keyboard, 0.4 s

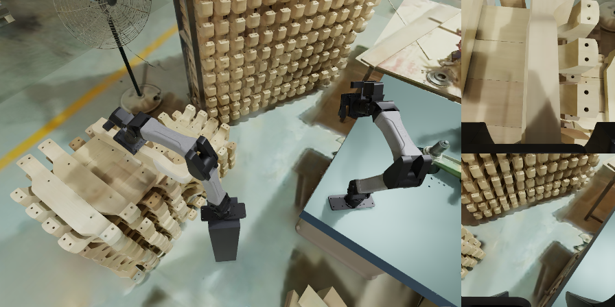R 536 876 775, -4 67 74, 100 -1 7, 74. L -385 897 589, -49 83 26, 49 1 87, 37. Camera 1109, 1 84 54, 100 -1 0

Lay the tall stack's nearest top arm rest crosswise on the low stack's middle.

L> d14 r7 w41 k1 e2 l1 x37
